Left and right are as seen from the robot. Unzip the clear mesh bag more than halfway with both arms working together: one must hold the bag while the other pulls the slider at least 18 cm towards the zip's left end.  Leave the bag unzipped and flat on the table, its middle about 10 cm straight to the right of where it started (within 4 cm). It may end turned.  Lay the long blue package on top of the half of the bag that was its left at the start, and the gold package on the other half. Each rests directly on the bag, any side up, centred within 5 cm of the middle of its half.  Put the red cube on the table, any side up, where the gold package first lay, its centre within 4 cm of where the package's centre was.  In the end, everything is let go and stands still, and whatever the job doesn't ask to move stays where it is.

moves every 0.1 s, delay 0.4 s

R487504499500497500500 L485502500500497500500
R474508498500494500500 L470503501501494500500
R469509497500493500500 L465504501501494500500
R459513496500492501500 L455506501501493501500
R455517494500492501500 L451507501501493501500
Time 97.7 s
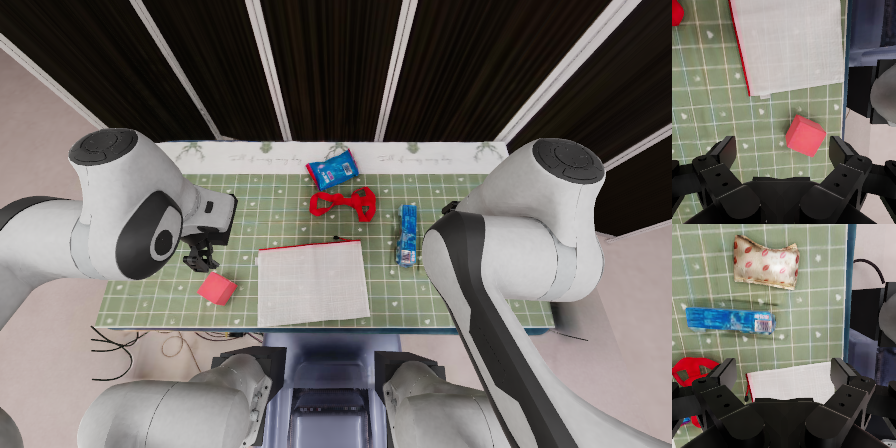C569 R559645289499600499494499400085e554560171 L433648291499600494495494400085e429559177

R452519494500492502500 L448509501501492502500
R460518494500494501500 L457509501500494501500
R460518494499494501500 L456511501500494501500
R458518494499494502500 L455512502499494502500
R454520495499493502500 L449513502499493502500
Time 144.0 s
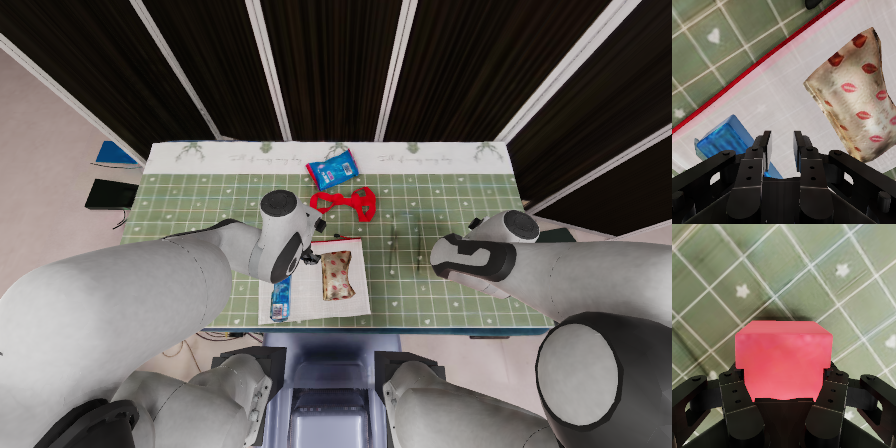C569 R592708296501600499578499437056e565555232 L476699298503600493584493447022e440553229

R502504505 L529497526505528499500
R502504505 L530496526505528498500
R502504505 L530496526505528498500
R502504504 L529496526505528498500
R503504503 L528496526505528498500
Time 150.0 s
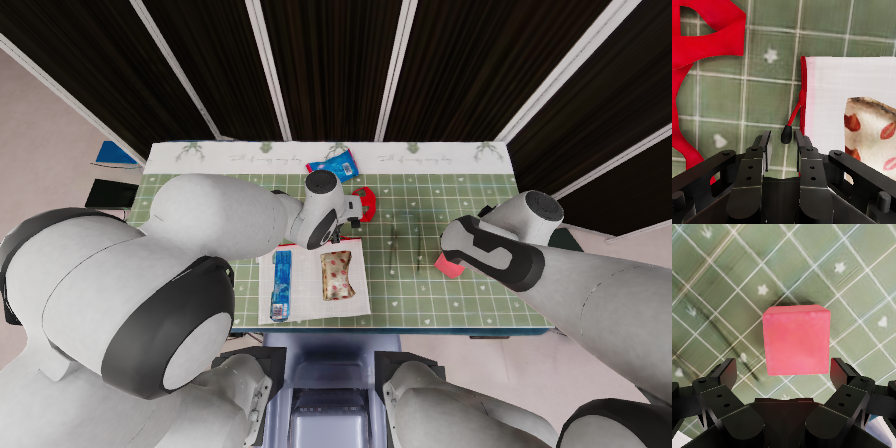C569 R587694298493600497571503430084e562552219 L500710322510599501509500400022e449566256

R467494500494516508481
R463494501494517508495
R458495502493519510500
R466495501494516508500
R462496501493517509500
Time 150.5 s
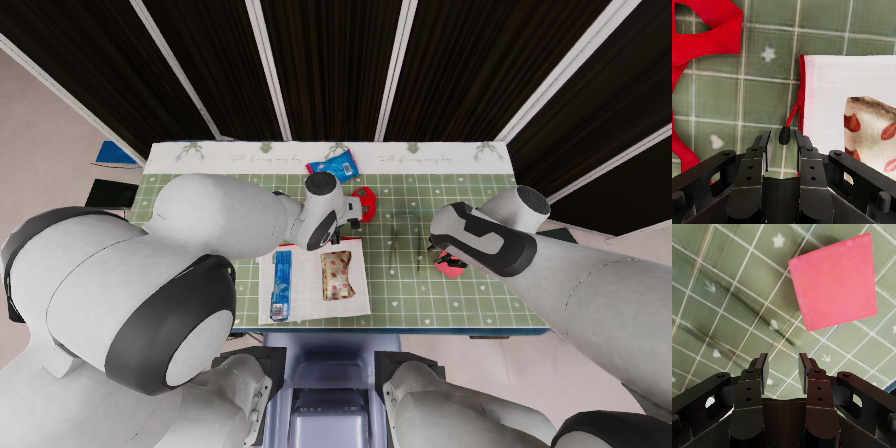C569 R572693298479597494552506415027e560552219 L500711322510599501509500400022e449567257

R459496502492519510500
R466497502493515508500
R465500502492516509500
R463503502491519510500
R466515501492516509500
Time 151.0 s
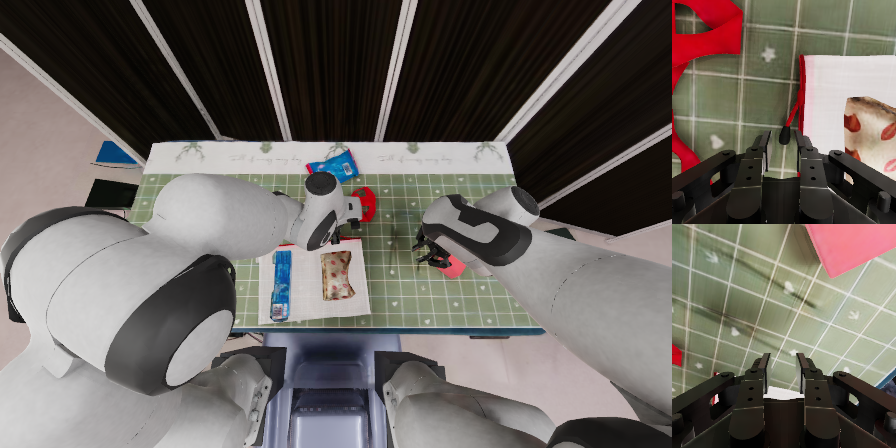C569 R559692299466594494534507406024e559552220 L500711322510599501509500400022e449567257

R473524501493512506500
R481527500495507503500
R489528501496503500500
R494525502
R497521504
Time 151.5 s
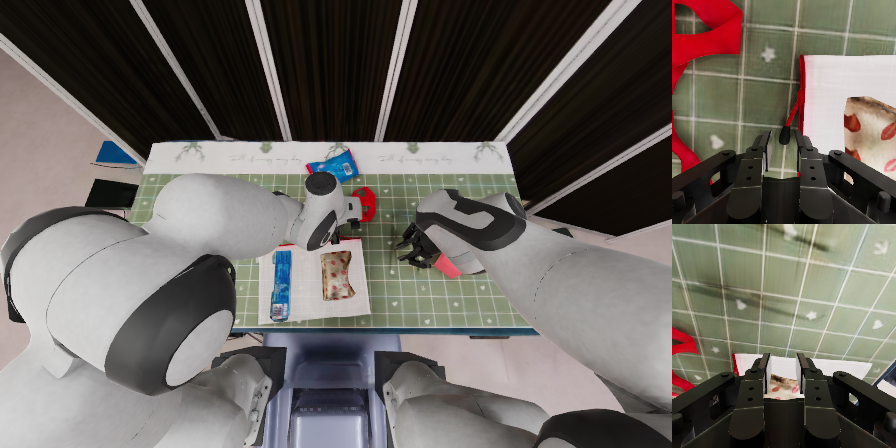C569 R547693300453588497513503401024e558553222 L500711322510599501509500400022e449567257

R498517504
R498513504
R497511504
R497510504
R497510504
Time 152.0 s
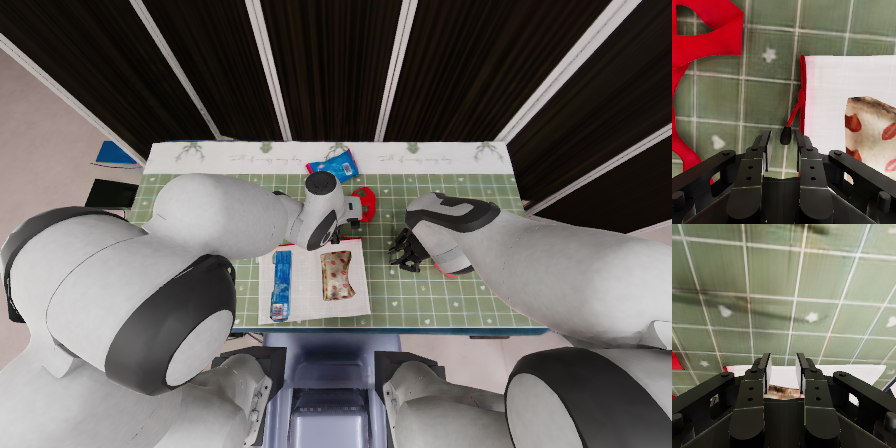C569 R543702299452587495508499400024e557555231 L500711322510599501509500400022e449567257

R497510503
R497507503
R497504503
R497502503
R497500504
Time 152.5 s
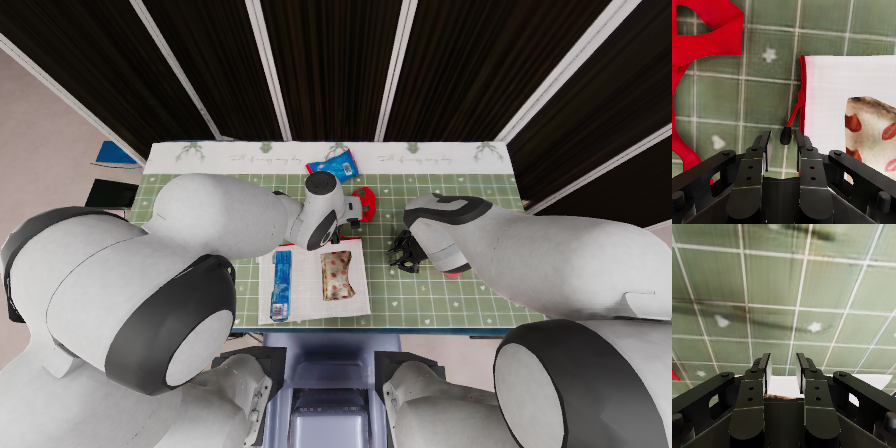C569 R544706299452587495508499400024e557556236 L500711322510599501509500400022e449567257

R497500503
R497500503
R497500503
R497500503
R497500503
R498500502
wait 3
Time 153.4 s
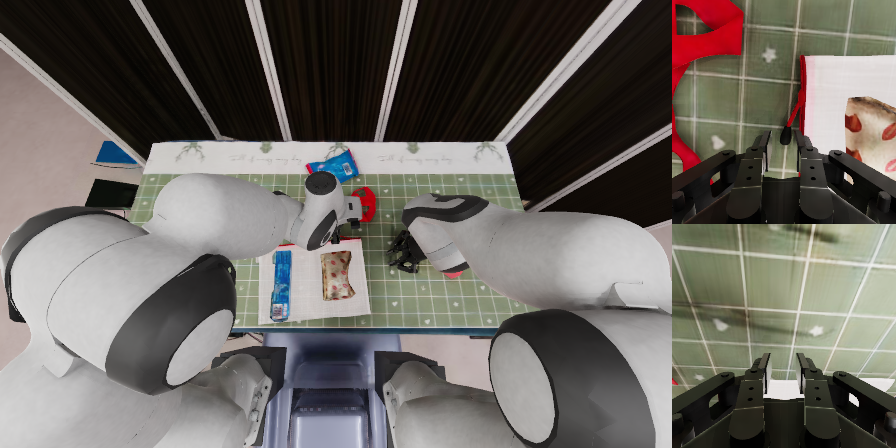C569 R543708299452587495508499400024e557557238 L500711322510599501509500400022e449567257

hold
hold
hold
hold
hold
hold
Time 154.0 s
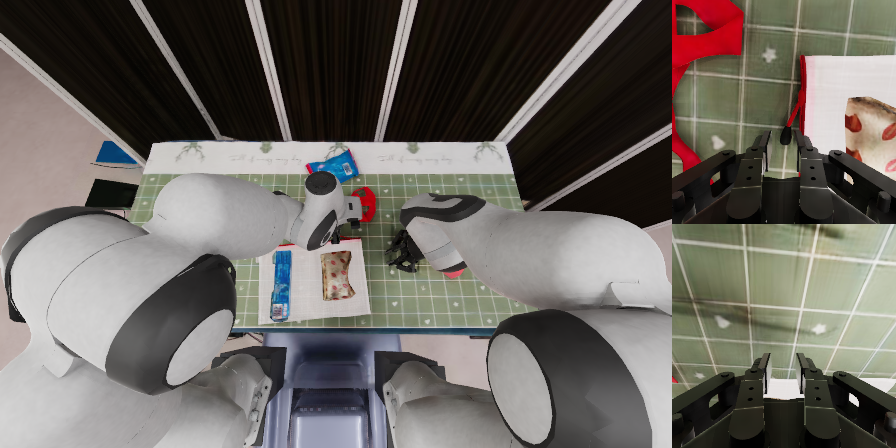C569 R543708300452588495509499400024e557557238 L500711322510599501509500400022e449567257

hold
L500503500
L500506501
L500507502
L500509502
L501509502
L501509502
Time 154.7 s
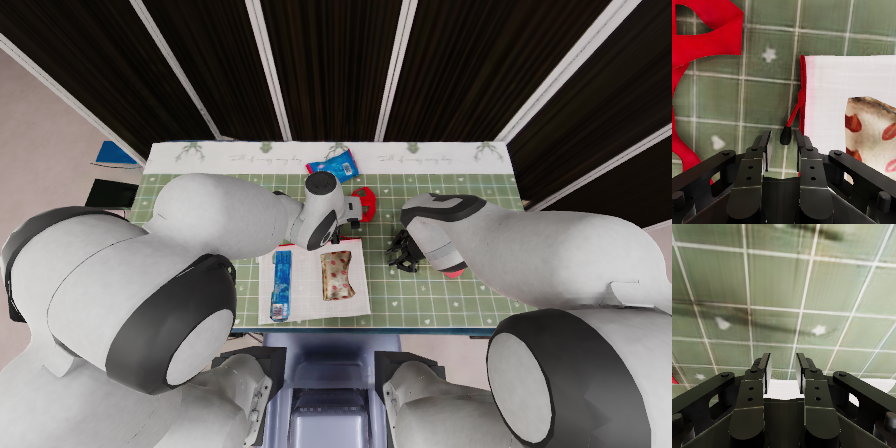C569 R543708300452588495509499400024e557557238 L500711322510599501509500400022e449567257

L501509502
L501506503
L501505502
L501505502
L501505502
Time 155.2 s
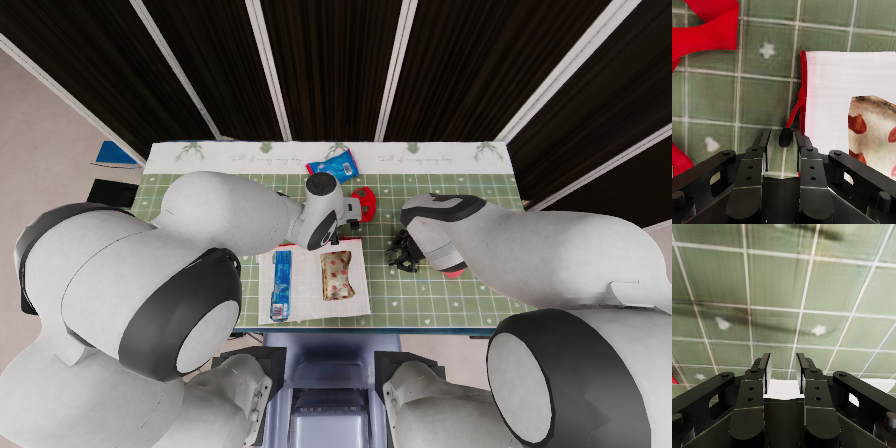C569 R543708300452588495509499400024e557557238 L500714322510599499509498400022e450568259

L501505502
L501505502
L501505502
L501505501
L501505501
L501505501
L501505501
L501505501
L501505501
L501504501
L501502501
L501502501501501499491
L501502501501501499491
L501502501501501499491
L501501500
hold
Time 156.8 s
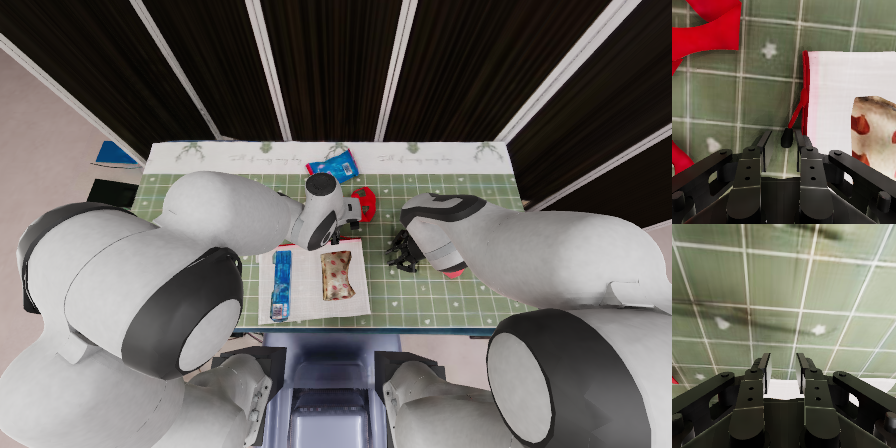C569 R543708300452588495509499400024e557557238 L500714322510599500509499400022e450568259

hold
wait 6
L500501500500500500487
L500501500500500500487
L500501500500500500487
hold
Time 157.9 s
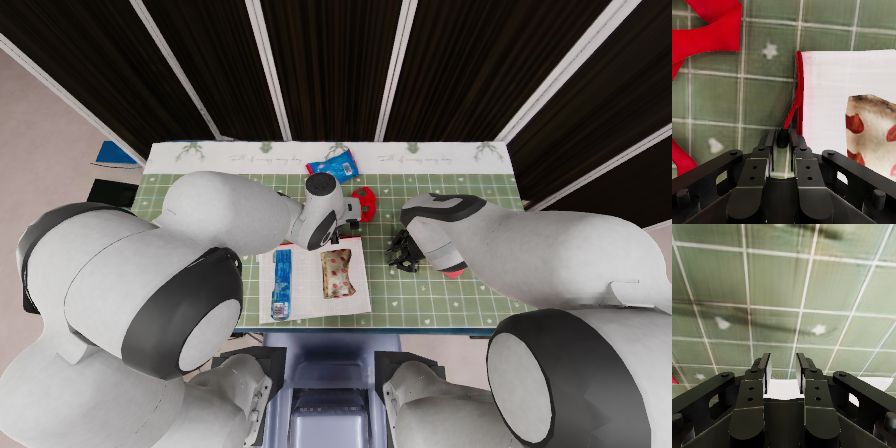C569 R543708300452588495509499400024e557557238 L500714323510599500508499400013e450568259

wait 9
L502497500
L504493500
L507490500
L509487500
L517486499
L523486498
L531487497
L536488497
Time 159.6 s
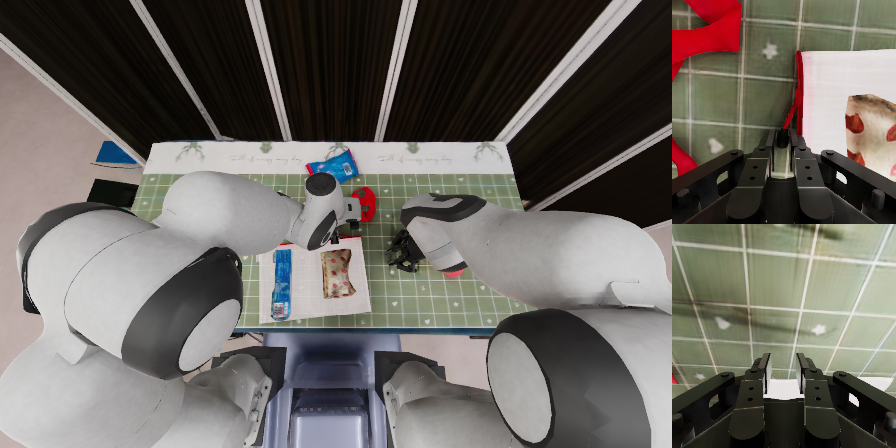C569 R543708300452588495509499400024e557557238 L500714323510599500508499400012e450568259

L537490497
L534490497499497501490
L526491499499497501490
L520491499499497501490
L515490500499497502490
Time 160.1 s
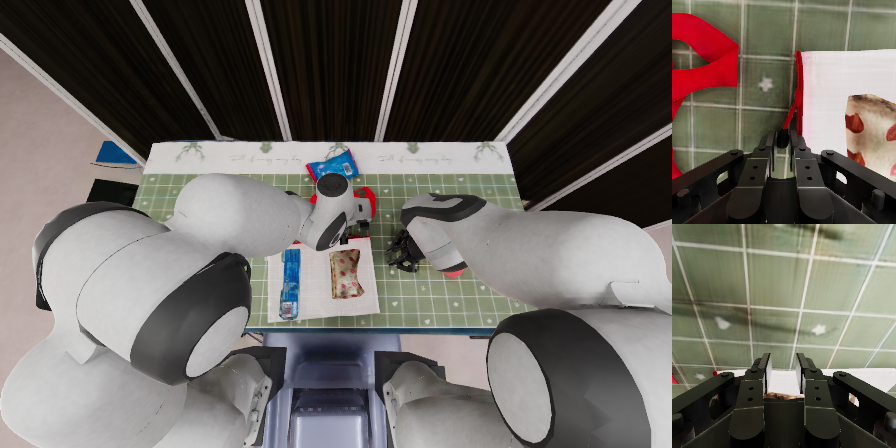C569 R543708300452588495509499400024e557557238 L509713322512599501506500400012e453569259

L512489500499497502490
L510489500499497502490
L509489500499497502490
L509489500499498502490
L509489500499498502490
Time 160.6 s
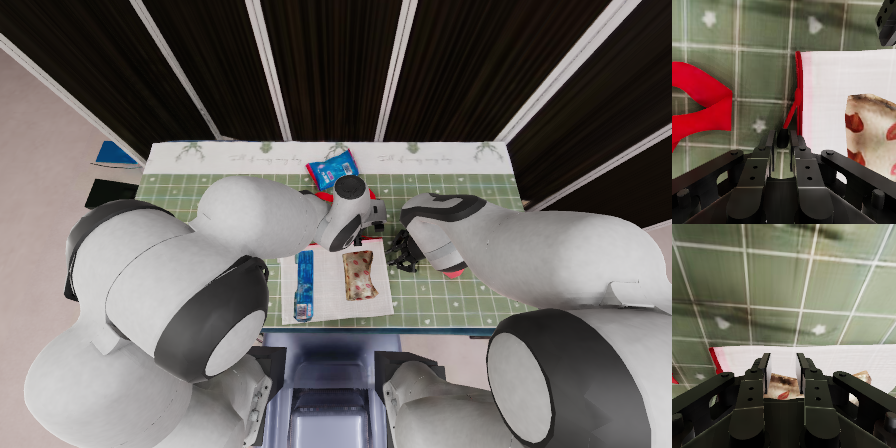C569 R543708300452588495509499400024e557557238 L518713321513599501506500400012e457571259

L509489500499498502490
L507489501499497502490
L504489501499497502490
L502488501500497502490
L500488500500497503490
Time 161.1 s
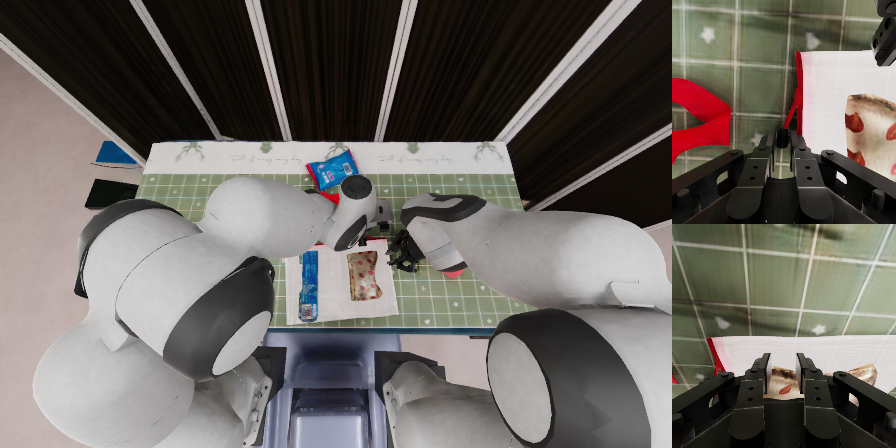C569 R543708300452588495509499400024e557557238 L522713321513599501506500400012e458572260

L500488500500497503490
L500488500499498502490
L500488500499498502490
L499488500499498502490
L500488500499498502490
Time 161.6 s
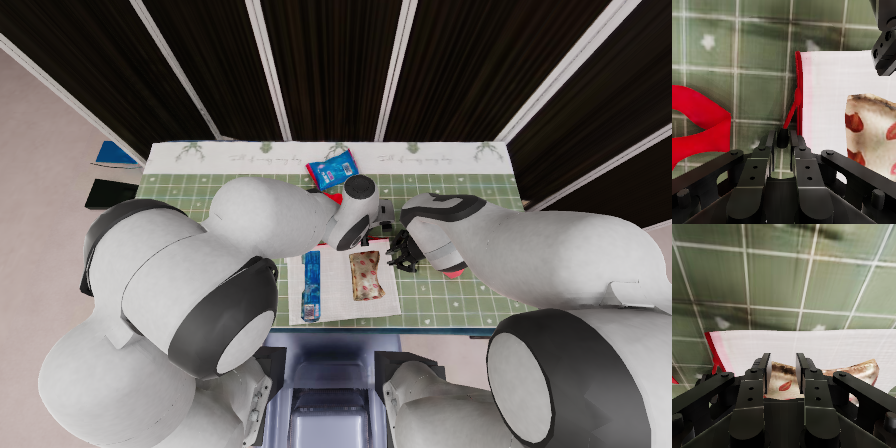C569 R543708300452588495509499400024e557557238 L524713321513599501506500400012e459573260

L500488500499498502490
L500488500499498502490
L500488500499498502490
L500488500499498502490
L500488500
L499490500
L498491499
L496493498
L496495498
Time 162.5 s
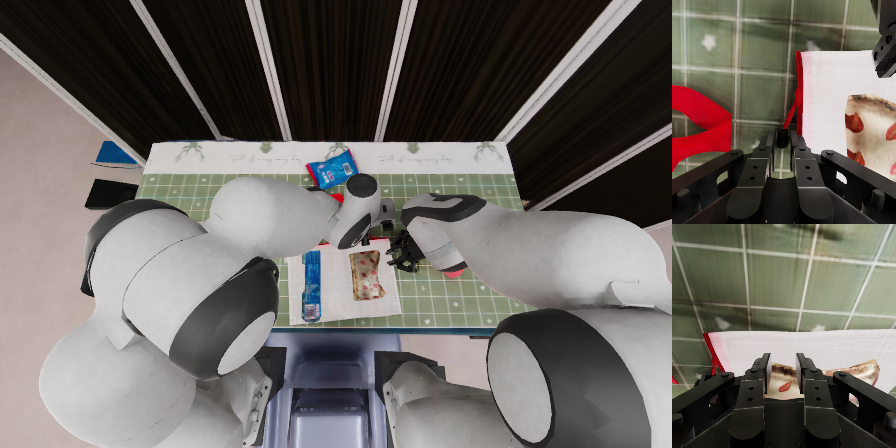C569 R543708300452588495509499400024e557557238 L524713321511599500507499400012e459573260

L496497497
L496497497
L496497497
R499505502 L496502497
R498510504501499500500 L496507497
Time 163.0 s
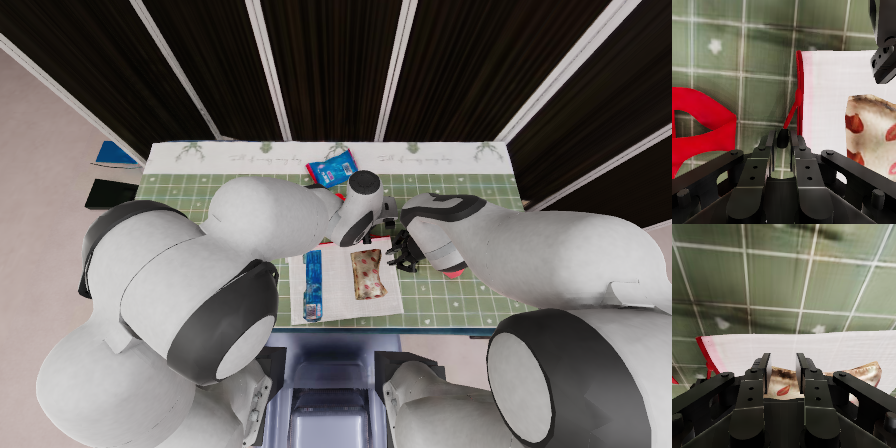C569 R543708300452588495509499400024e557557239 L525711322511599500508499400012e459572259

R498511504 L496507497
R498514505 L497507497
R497515506 L497506497
R497514506502498500500 L498506497
R497513506 L498506497
R497513505 L498506497
R497513505 L499506497
R498515504 L500504498
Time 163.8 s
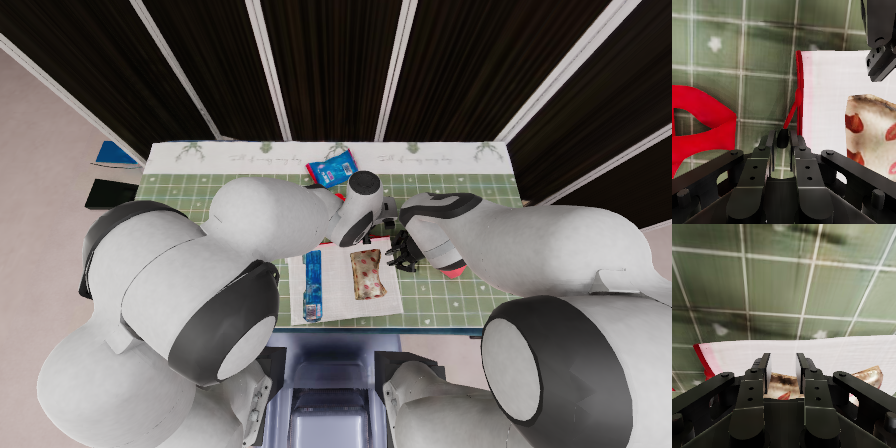C569 R543710300452588493509498400024e556558241 L524711322510599500508499400012e459572259

R499514504 L500504498
R499513504 L501502498
R500512504 L502501499
R500511504 L502500499
R500511504 L503499499
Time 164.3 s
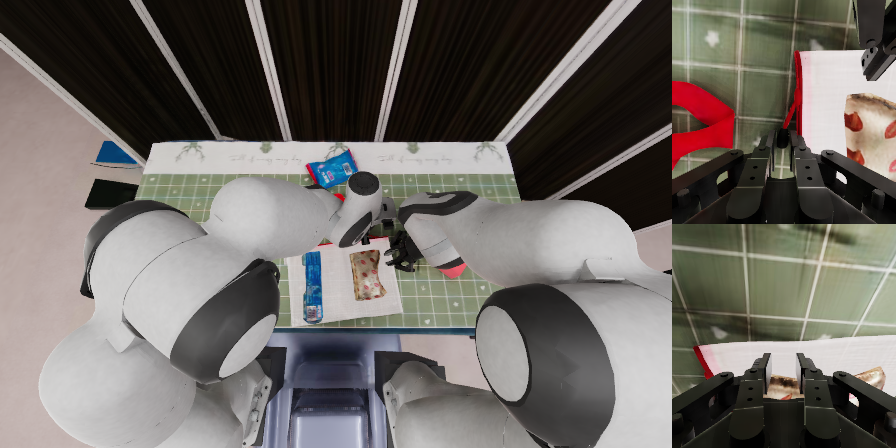C569 R542712300451587493510498401024e556559244 L523712321510600499509499400012e459572259

R500511504 L503499499
R501510504 L503499499
R501509504 L504498499
R501509504 L504497499
R501509504 L504497499
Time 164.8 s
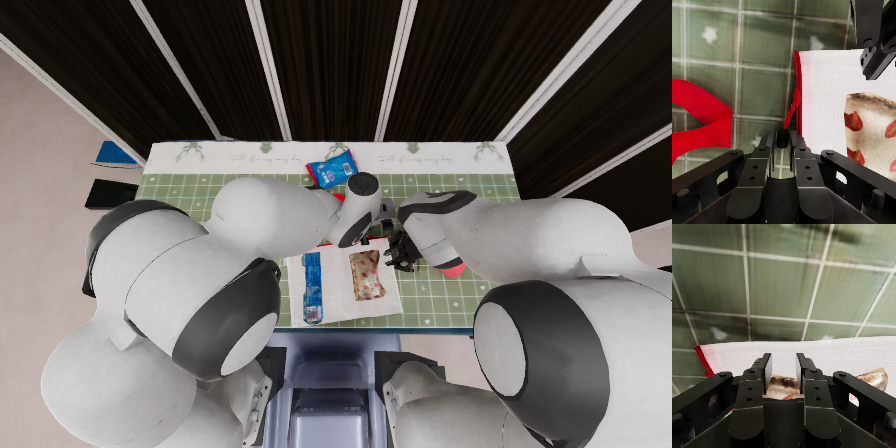C569 R542713301451587493510498401024e556560245 L523713321509600499509498400012e460573260

R501508504 L503497499
R501508503 L503497499
R501508503 L503497499
R501508503 L503497499
R501508503 L503497499
